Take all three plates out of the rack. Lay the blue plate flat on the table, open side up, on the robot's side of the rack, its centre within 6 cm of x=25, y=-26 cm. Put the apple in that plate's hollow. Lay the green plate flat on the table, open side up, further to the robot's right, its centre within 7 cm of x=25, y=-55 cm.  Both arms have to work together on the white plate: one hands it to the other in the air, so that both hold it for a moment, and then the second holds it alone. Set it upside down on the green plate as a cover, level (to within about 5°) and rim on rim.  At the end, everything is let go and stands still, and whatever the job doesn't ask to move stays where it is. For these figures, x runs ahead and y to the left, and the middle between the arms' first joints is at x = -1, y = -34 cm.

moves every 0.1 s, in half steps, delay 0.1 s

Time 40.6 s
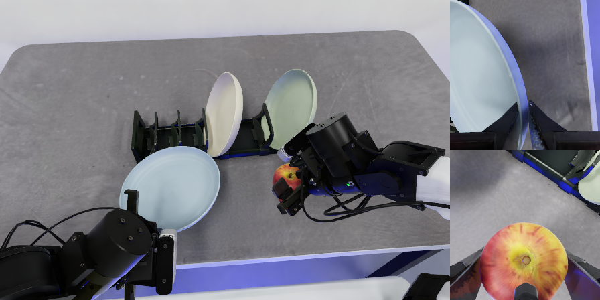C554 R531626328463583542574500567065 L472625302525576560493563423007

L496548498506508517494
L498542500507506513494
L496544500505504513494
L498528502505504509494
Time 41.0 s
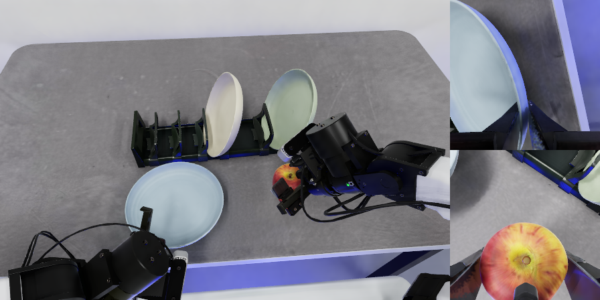C554 R531626328463583542574500567065 L472636300520578560481563425007

L498522502504502504494
L498520504
L496520502
L498516502
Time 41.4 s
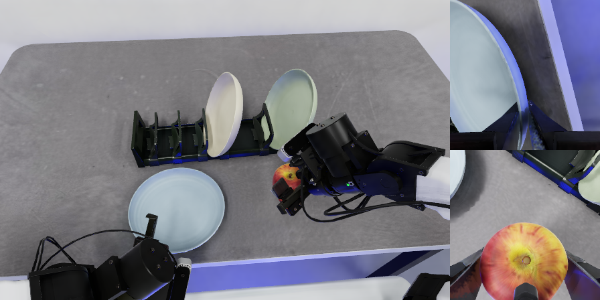C554 R531626328463583542574500567065 L472641300519578560478563426007

L498516502
L498516502504500502494
L498514502
L496512504
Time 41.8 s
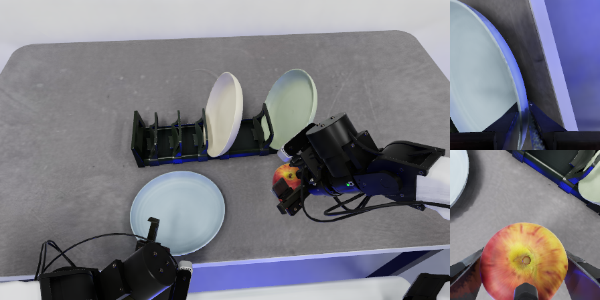C554 R531626328463583542574500567065 L472644300518577561478563426007

L496508502
L496506498
L494504497
L494504497
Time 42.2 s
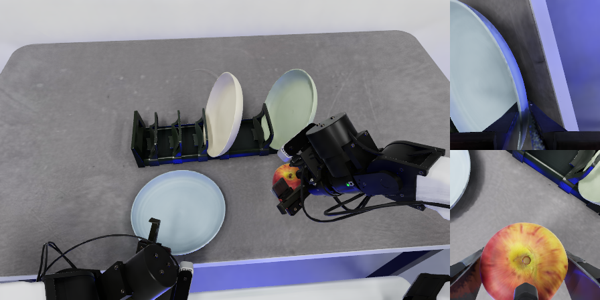C554 R531626328463583542574500567065 L472645301518576562478565427006

L494504497
L494504497
L494504497
L496504498
L496504498
L498504498
L498502498
L498502498498500502514
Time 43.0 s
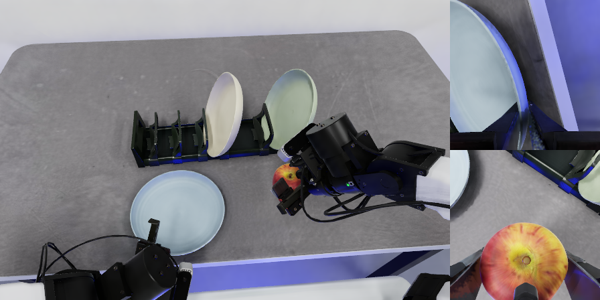C554 R531626328463583542574500567065 L471645301518576562478565427006

L498502498498500502510
L502500500500500500506
L504496502
L504496502
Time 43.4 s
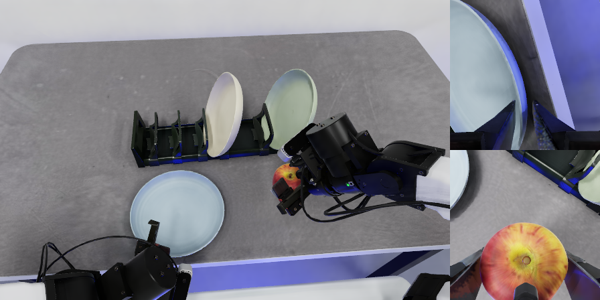C554 R531626328463583542574500567065 L471645300517577561477564427016

L504496502
L495474486500500498505
L487452469500498496505
L466442473498494496510
L449444483498488496507
L457458492498490498500
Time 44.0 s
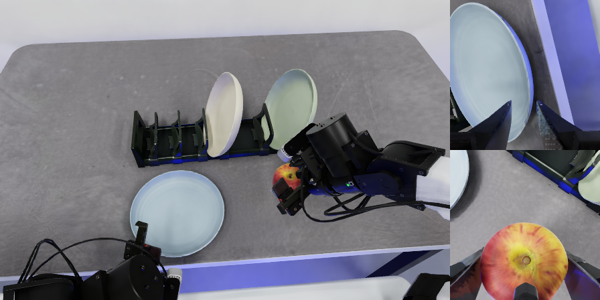C554 R531626328463583542574500567065 L467635296521576562483565426026

R472500497500496500490 L454460500497490494507
R444502493500490500490 L447452505497488490507
R428502491500490500490 L445446503497490488500
R454500496 L464468499497496494500
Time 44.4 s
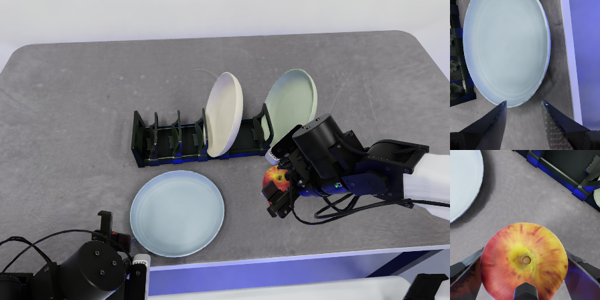C554 R524626327461583539571500571065 L459627297521575563494565424032

R454500498502496500490 L470470501497496494507
R440504496502494500490 L465460507497492488507
R428504491500490500490 L463450511497492484500
R428502493500492500490 L479460512497494484500
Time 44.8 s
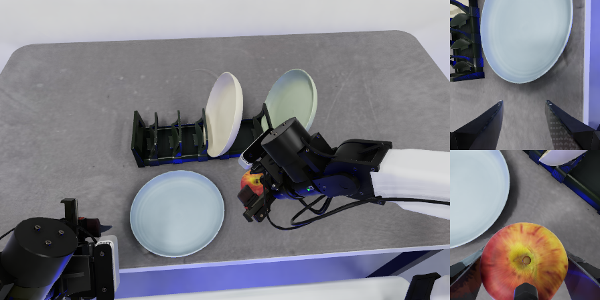C554 R511626325458583536566500575065 L450618299520574564508564423039

R426502493502492500490 L492468517498494482500
R430504492502492500490 L498470522498492480500
R428506491502492502490 L503470528498490478500
R426508493500492500490 L509470531498488476500
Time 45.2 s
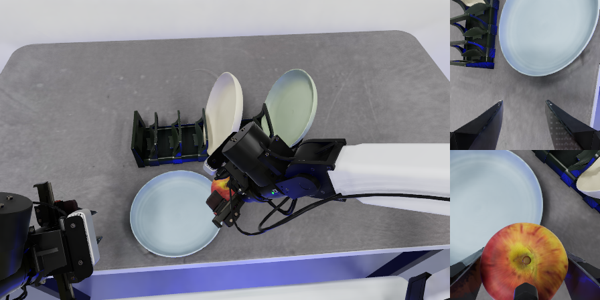C554 R499627323456583534561500579065 L448614302524574563521560423039

R434508494500492500490 L509474529500488478500
R436518494 L509472535500484474500
R434530494500496500490 L506468539499480470500
R452526496 L507472531500484476500
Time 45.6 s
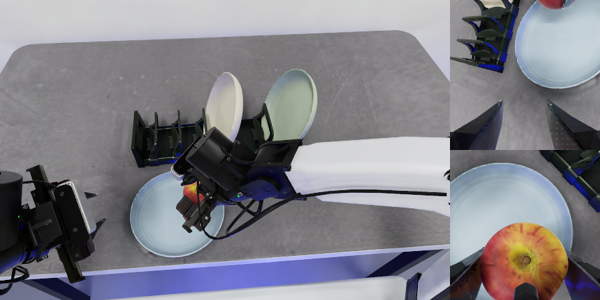C554 R484630322454583531556500583065 L449609309528571565540553425039

R462532498 L507470533498482474500
R462540500 L506470539497480472500
R470536497 L505474531500484478500
R482532498 L505474529500486480500
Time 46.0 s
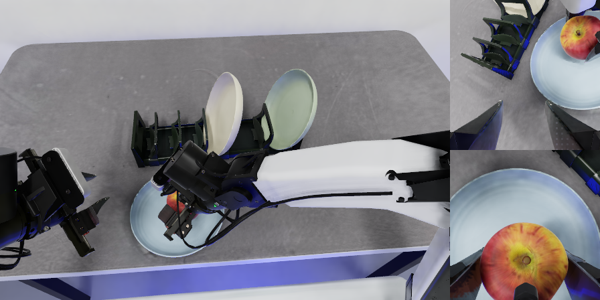C554 R478636321454584530555500583065 L449605315530568567556544430039

R488530503 L505474531500484478500
R490536501 L505474531500484478500
R496526500 L504480518501490486500
R500514500 L503482516501492488500
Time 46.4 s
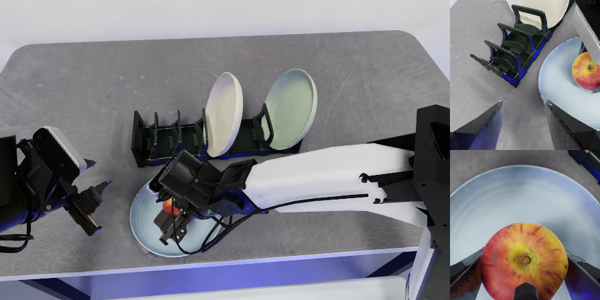C554 R476640321453583531555500583065 L450603320531566569566537435039

R502510500 L503484516499492488500
R502510500 L503484516499492488500
R502510500 L505484514501494488500
R502510500 L503484514501494490500
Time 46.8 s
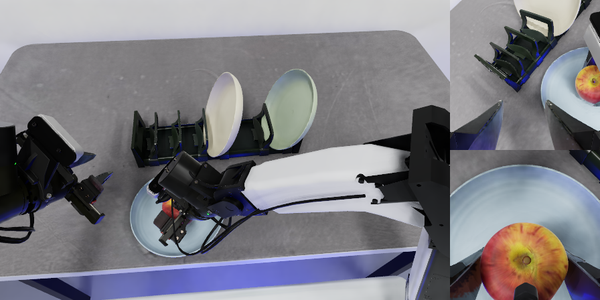C554 R475640321453583531556500583065 L450601322531564570573531439039

R502508500 L503482516501494490500
R504508498 L503484514501494490500
R504508498 L503488508503496494500
R504508496 L502492504
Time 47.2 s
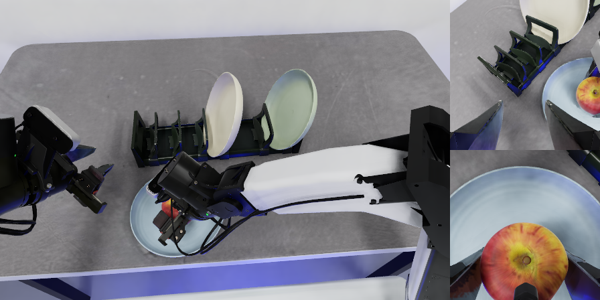C554 R475640322453582532556500583065 L450599324532563571577527441039

R504506496 L500492502
R504506498 L500494502
R504506498 L500494502
R504506496 L500494502
R504506498 L500496502
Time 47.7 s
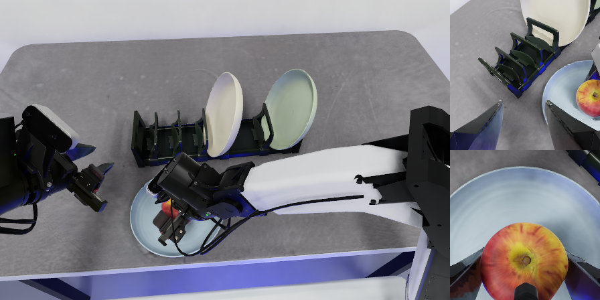C554 R475640322453582532556500583065 L450599325532562571577527442039

R504506498
R504506498
R504504498
R504504498
R504504498
R502504498
R502504498
R502504498
R502504498
R502502498
R502504498
R504504498500500498521
R502502498500500498521
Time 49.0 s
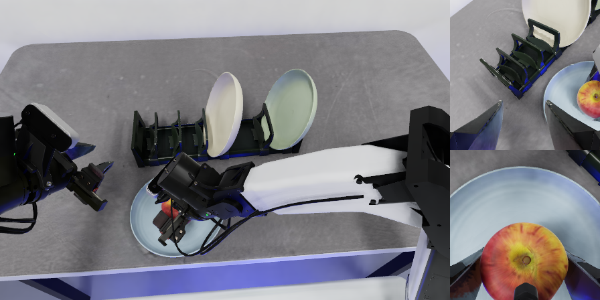C554 R475641321453583532556500583069 L450599325532562572577527442039

R498496500500498500513
R481474508505500511500
R483476508505500511500
R489482507503500506500
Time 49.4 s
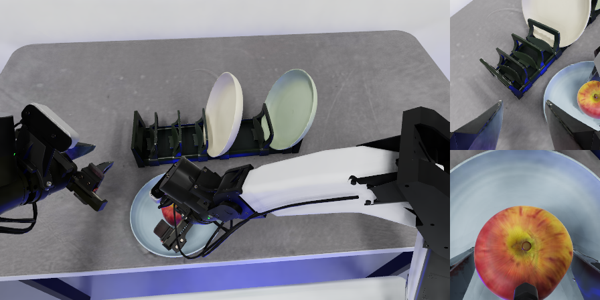C554 R477643320456585530556500583085 L450599325532562572577527442039

R494490503
R515464491504508500500
R536436479504516500500
R550428479504524498500
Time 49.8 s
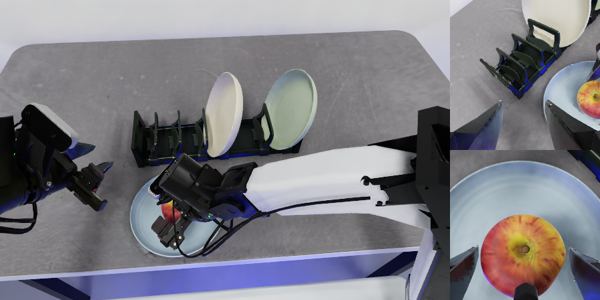C554 R478635319454582534559499581085 L450599325532562572577527442039

R560440485502528496500
R568456500505534494495
R571462511504538496495
R575466519506542497492
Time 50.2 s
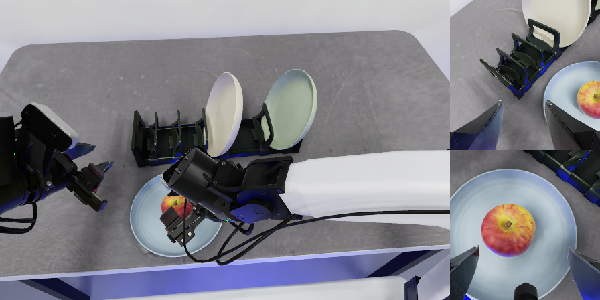C554 R487624318461581544571497570082 L450599325532562572577527442039

R574466521506542497495
R551480515504530496500
R551480517504530496495
R560472522504534498495
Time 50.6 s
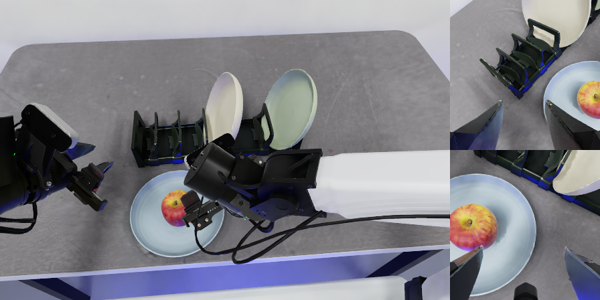C554 R499618322474580554586494551074 L450599325532562572577527442039

R548474519506528499500
R550474519506530499494
R560470520506534499495
R549474517506528499500
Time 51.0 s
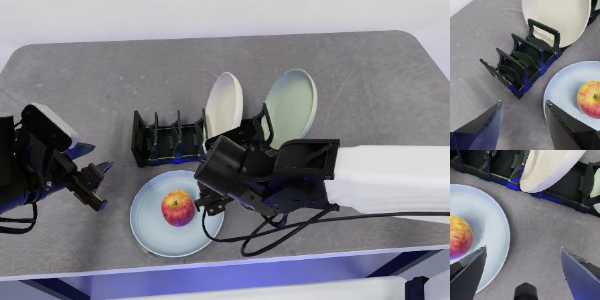C554 R508612325484578561594493534067 L450599325532562572577527442039

R550474519506530497495
R562472520506534497495
R551476517506528497500
R548482523506530497494
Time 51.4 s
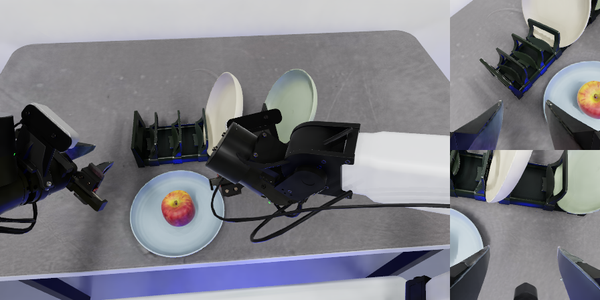C554 R517607328496575566598492516063 L450599325532562572577527442039

R555484531506536497494
R562490544508542497493
R558496550508542497495
R553502553508542497493
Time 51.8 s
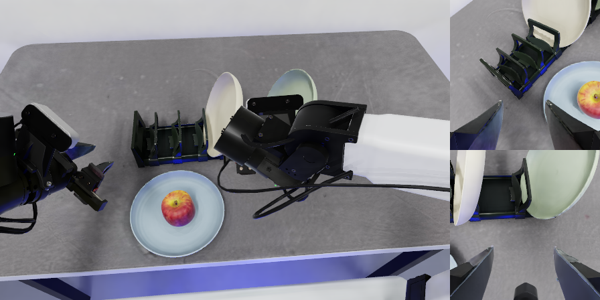C554 R526606336511573567599492492054 L450599325532562572577527442039

R553502553508544497494
R537500532506528497500
R534500527505524494495
R533500529504526496495
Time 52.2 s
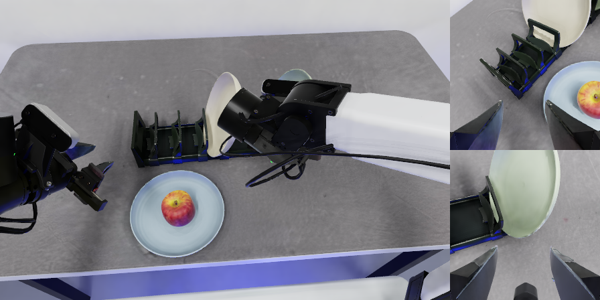C554 R532606344525571566596492472047 L450599325532562572577527442039

R535502531507526495500
R525500516505516494500
R521498514503514494495
R523498516502514496495
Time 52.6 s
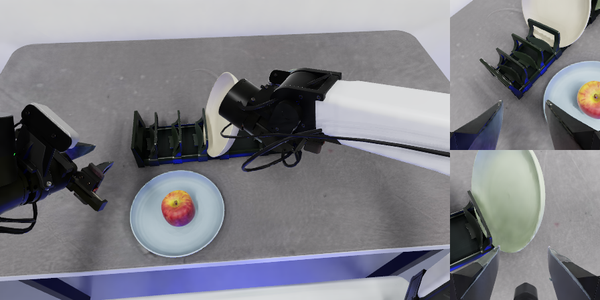C554 R536606348533569564592493460042 L450599325532562572577527442039

R525500516503514494500
R521500514503512494500
R519500512503512494500
R519500510503512494500
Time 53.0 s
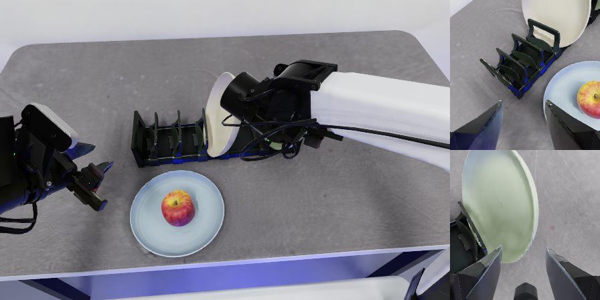C554 R539607351538569562588493453040 L450599325532562572577527442039

R519500510503510494500
R517498510503508494500
R512498505503506494500
R508498501500504496500
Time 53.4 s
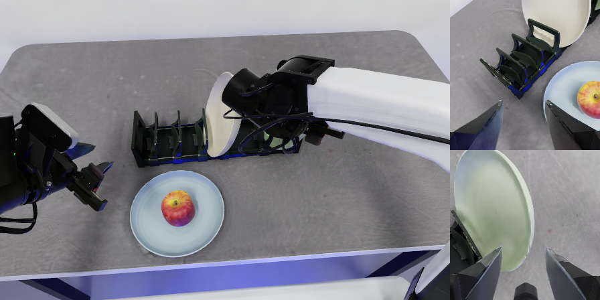C554 R540607353541568561586494449040 L450599325532562572577527442039

R508500499
R508500499
R508500499
R506500499
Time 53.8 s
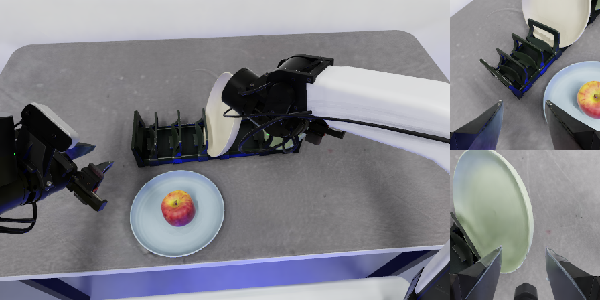C554 R541606353542568560586493449040 L450599325532562572577527442039

R504500500
hold
hold
hold
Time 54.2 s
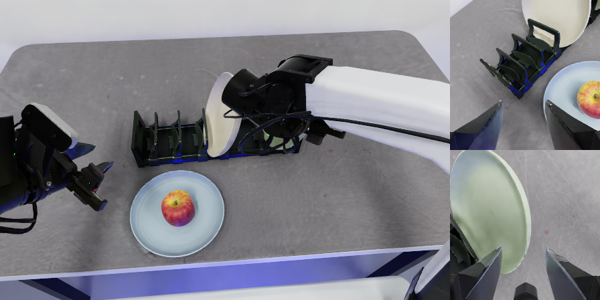C554 R541607353543567560585492448040 L450599325532562572577527442039

hold
R516518518500498500489
R533536535502498502489
R531536539502496502495
R517528536502496504500
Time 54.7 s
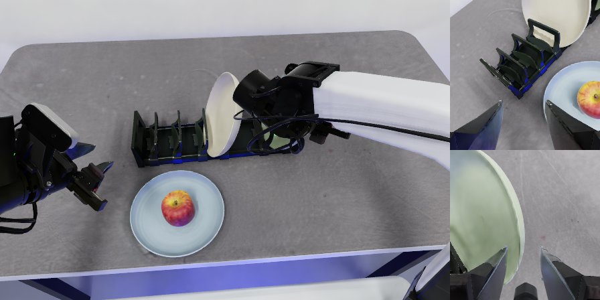C554 R547612358544567560585491448030 L450599325532562572577527442039

R513530533501494506500
R508520521500496504470
R495508510500496504470
R492500501500496502484
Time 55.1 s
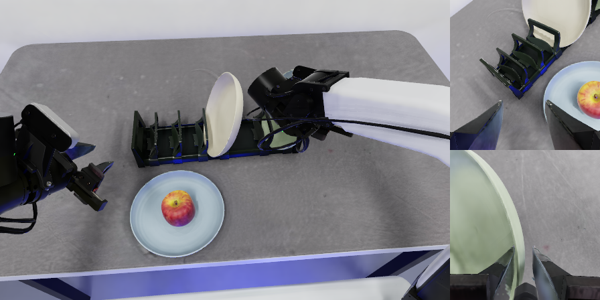C554 R550616361542567561585493448011 L450599325532562572577527442039

R496500500500498502493
R496500500500498502493
R496500500500498502493
R507466495
R517430488
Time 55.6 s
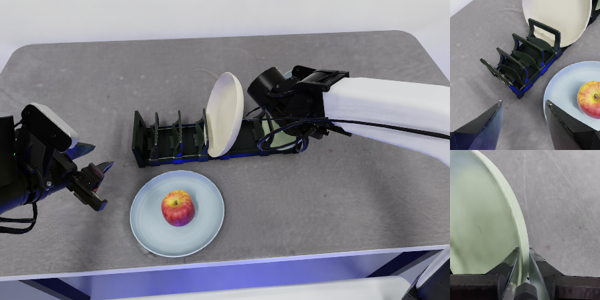C554 R550615361542567561586492449007 L450599325532562572577527442039

R524408484
R526412482
R529442469495498510493
R532462459494496518493
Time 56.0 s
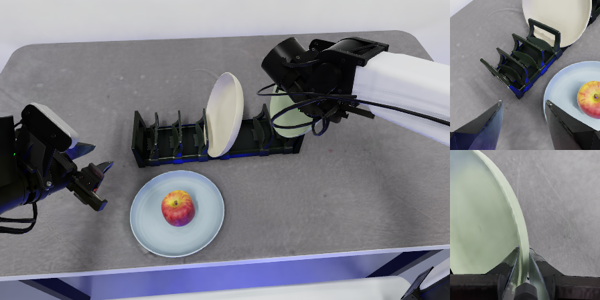C554 R554599358539569561587495450007 L450599325532562572577527442039

R531492447492494525493
R530516438491492531493
R516516459494494524493
R511514463496494526493
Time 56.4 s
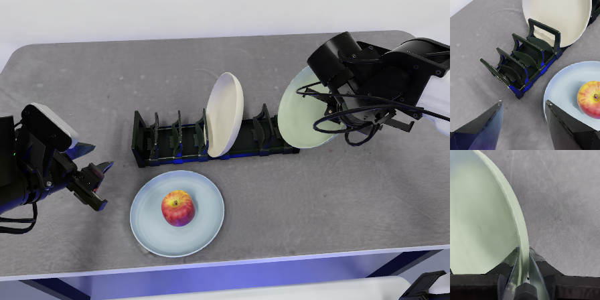C554 R561599347525577558588507452007 L450599325532562572577527442039

R517520451495492532493
R514512459496494524493
R511512463496492526493
R519520452493492531493
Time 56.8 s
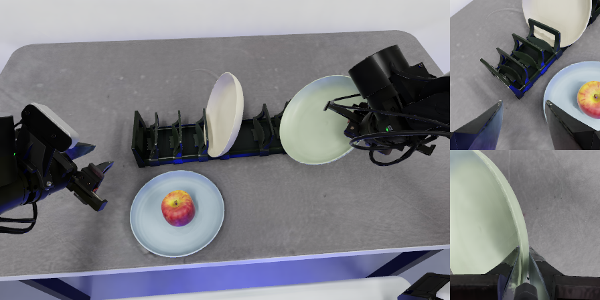C554 R564602339513582556587518454007 L450599325532562572577527442039

R514512459496492526493
R510512459495490528493
R517520449495490532493
R510512461498492526493
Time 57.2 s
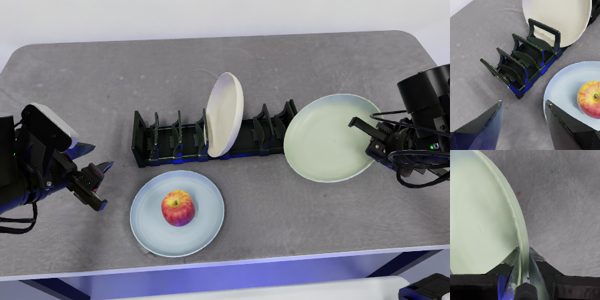C554 R570607329494586551583533455007 L450599325532562572577527442039

R504520462495488528493
R510532457495488534493
R503520466498488526493
R490530477498486526493
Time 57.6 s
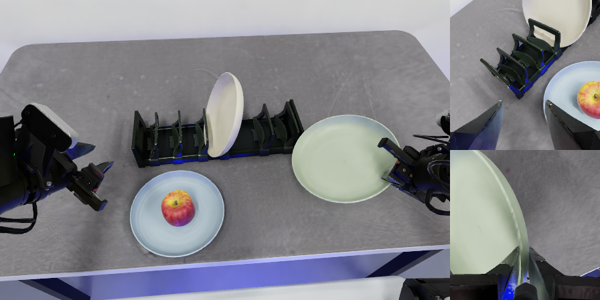C554 R573613320478586546577544454007 L450599325532562572577527442039

R490548483499486530493
R489544485500488526493
R484542495504488526493
R486550501503488528493
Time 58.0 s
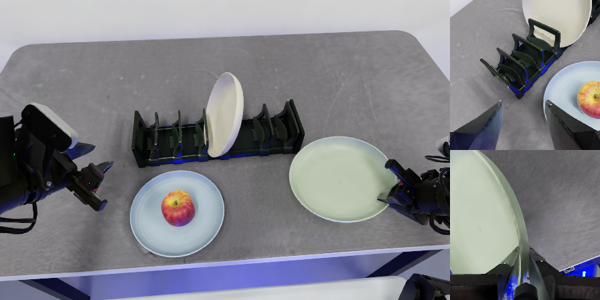C554 R573623317463583541571554455007 L450599325532562572577527442039

R486554499501490528493
R488548501506490523493
R487540505508492519493
R489534505508492517493
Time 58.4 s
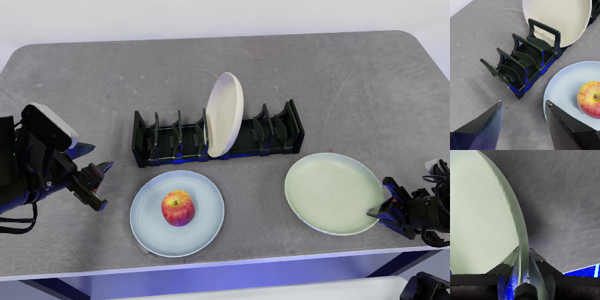C554 R572636314451579536565561454007 L450599325532562572577527442039

R491522507509494513493
R491516509509496509493
R493512509507496507493
R493510507507498507493
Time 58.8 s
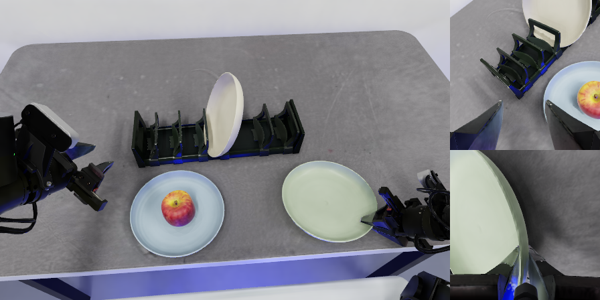C554 R572641314447577535563563455007 L450599325532562572577527442039

R493506507507498507493
R491504507507498507493
R491504507507498507493
R491506507507498507493
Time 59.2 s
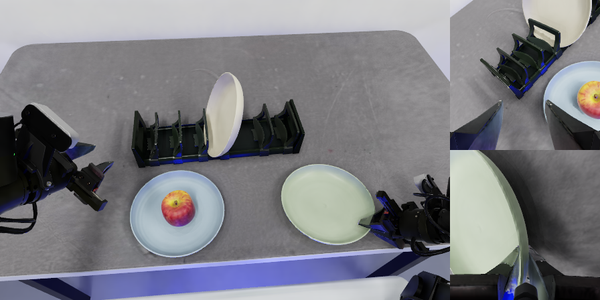C554 R572645314446576536562564456007 L450599325532562572577527442039

R493506505506498505493
R496502504
hold
hold
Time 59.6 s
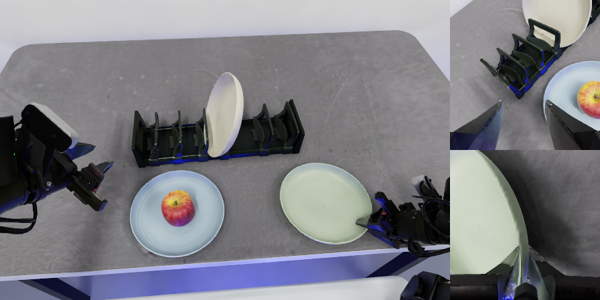C554 R571646315445575537562566457007 L450599325532562572577527442039

hold
R498498500500498502514
R498498500500498502509
R498498500502500502506
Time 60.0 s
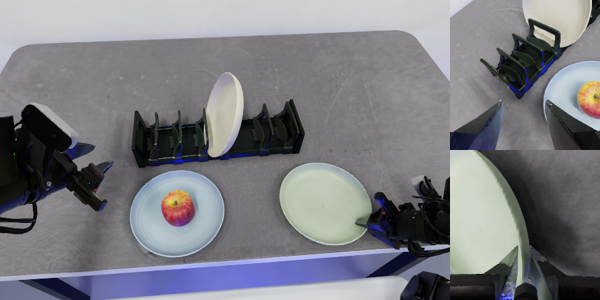C554 R571646315444574537561567458016 L450599325532562572577527442039

hold
hold
hold
R513476493500500498506
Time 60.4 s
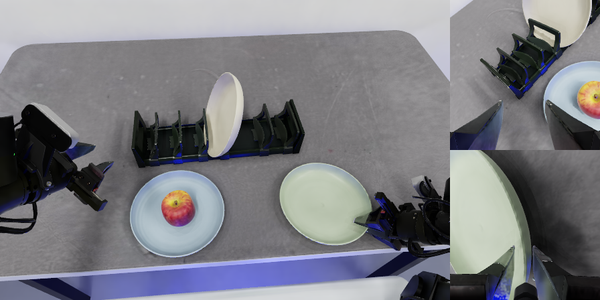C554 R571646315444574537561567458016 L450599325532562572577527442039

R525454486500500498506
R515434493505498490509
R498426502505496486506
R474422520510500479506
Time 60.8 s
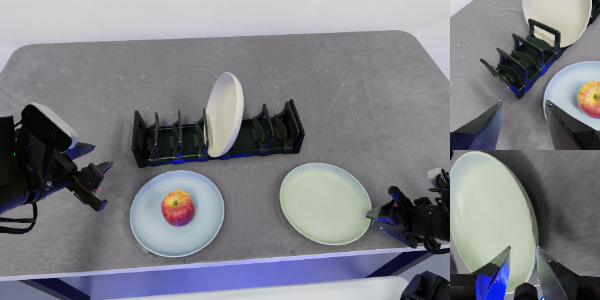C554 R574634315449576540566564461026 L450599325532562572577527442039

R457426530511504473500
R444434539513508469500
R439440547515512467500
R437442550517514467505
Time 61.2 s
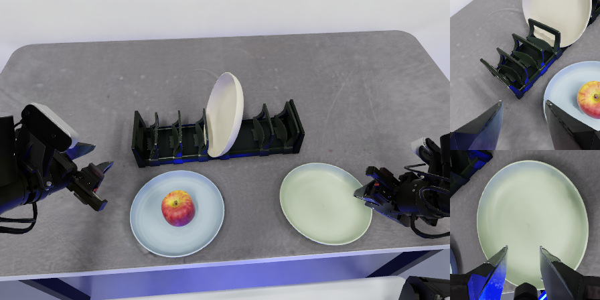C554 R562622320464582544580552471029 L450599325532562572577527442039

R437440552521516466505
R437440552521516466500
R435440552523514466500
R435438550523512464500
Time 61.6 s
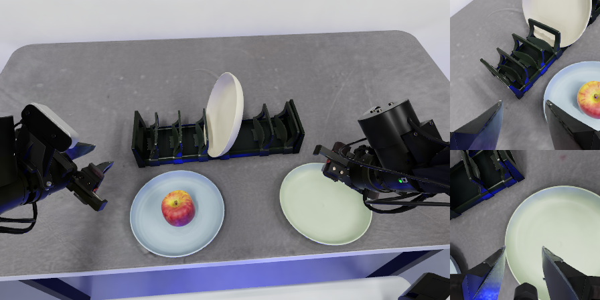C554 R547611329484582555590535474034 L450599325532562572577527442039

R435440546521510464500
R444448541521510466505
R452456538519508470505
R463466529516506475500
